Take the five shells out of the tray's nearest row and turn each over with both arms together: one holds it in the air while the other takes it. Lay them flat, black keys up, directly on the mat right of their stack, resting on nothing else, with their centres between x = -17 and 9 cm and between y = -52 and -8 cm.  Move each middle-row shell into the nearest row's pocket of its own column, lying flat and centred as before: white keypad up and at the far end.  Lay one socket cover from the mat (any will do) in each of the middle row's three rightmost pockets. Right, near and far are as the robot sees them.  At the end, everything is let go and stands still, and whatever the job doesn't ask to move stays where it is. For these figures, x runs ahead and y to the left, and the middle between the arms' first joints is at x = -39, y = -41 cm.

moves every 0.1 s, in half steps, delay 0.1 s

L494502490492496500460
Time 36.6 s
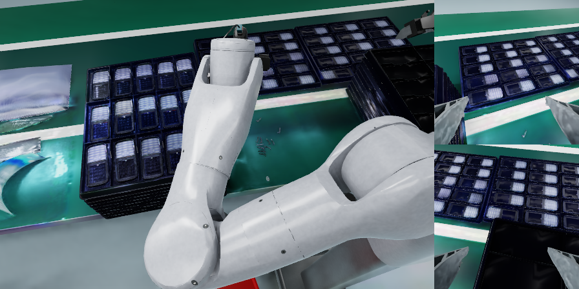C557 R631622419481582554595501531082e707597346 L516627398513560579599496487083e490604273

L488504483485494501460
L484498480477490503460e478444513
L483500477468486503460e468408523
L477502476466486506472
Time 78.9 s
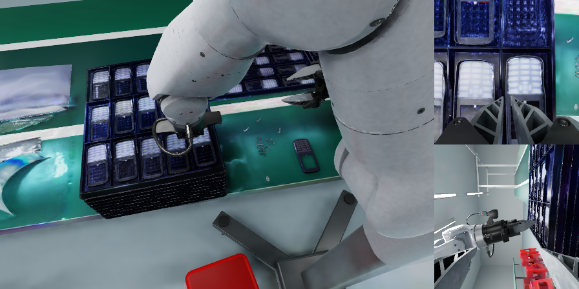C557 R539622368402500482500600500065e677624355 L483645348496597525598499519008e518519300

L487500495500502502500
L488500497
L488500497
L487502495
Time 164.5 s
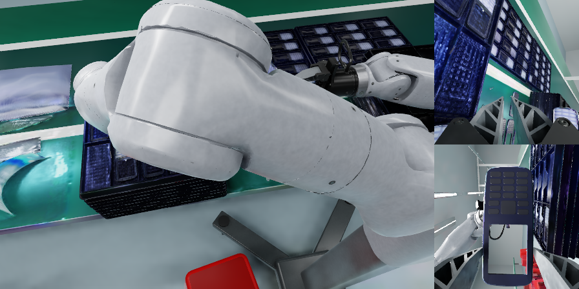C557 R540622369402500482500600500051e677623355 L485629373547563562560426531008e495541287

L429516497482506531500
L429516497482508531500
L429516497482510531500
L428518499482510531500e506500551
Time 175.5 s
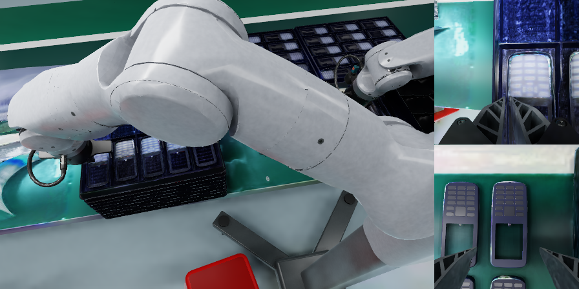C557 R598679397496597525599500516065e669578374 L420652335480595522597515520007e493546298

hold
L500500500
L500494500
L500482500
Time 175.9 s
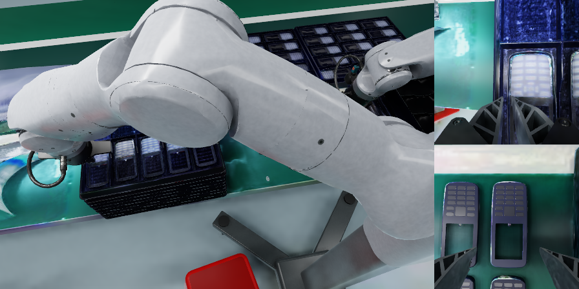C557 R598679397496597525599500516065e669578374 L420652335480595522597516520009e493546298

L500472502
L500476502
L502480500
L502490500
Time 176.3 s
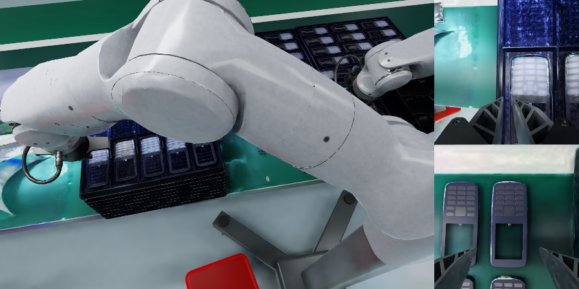C557 R598679397496597525599500516065e669578374 L420648335480595523597516520009e494544298

L500496500
hold
hold
L509490506
L518482511
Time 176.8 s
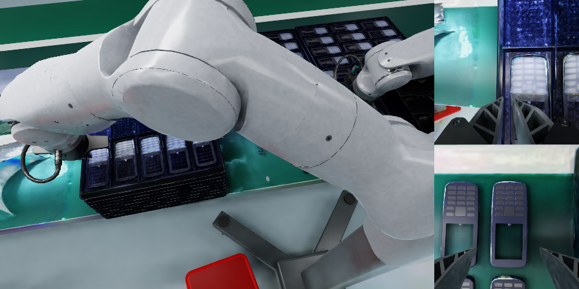C557 R598679397496597525599500516065e669578374 L420647335480595523597515520009e495542298

L538482522
L553488527
L562492532
L564494534
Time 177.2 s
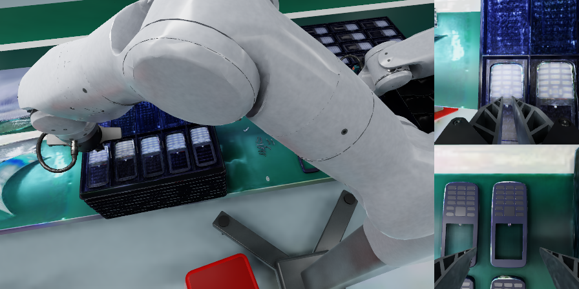C557 R598679397496597525599500516065e669578374 L429644339480595522597516521009e499537299

L565496536
L566496534498502500500
L564496534496508499500
L564496534496514499500
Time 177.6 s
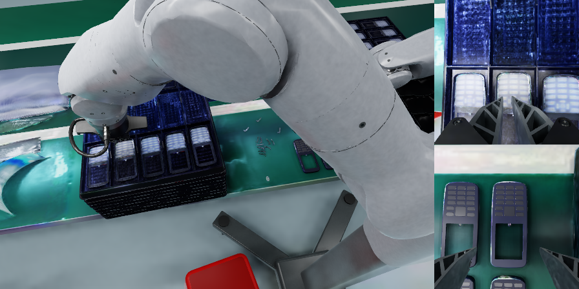C557 R598679397496597525599500516065e669578374 L442644346480596522597516519009e504531300

L562496533496518499500
L562496532495520497500
L562496533495520497500
L564498532494520499500
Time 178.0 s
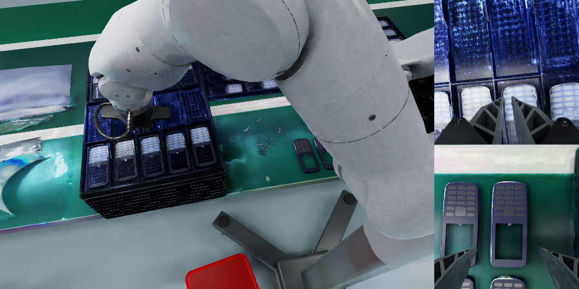C557 R598679397496597525599500516065e669578374 L454643353484596521599514507009e508528302

L564498532494520499500
L562498532494520499500
L562498532494522499500
L565500530493522496500
